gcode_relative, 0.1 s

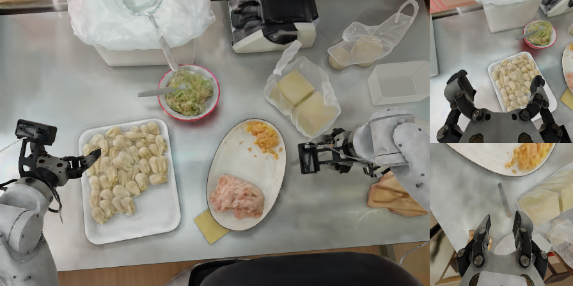R 417 -257 117, 15 24 -96, 99 3 17, 50. L 462 342 201, 79 -23 -57, -28 -96 1, 120. Camera 191 38 1005, 30 -2 -95, -8 -100 0

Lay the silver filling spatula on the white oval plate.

T1 G91 G1 X1.3 Y4.3 Z-13.2 A-3.3 B1.4 C5.4 S41.4
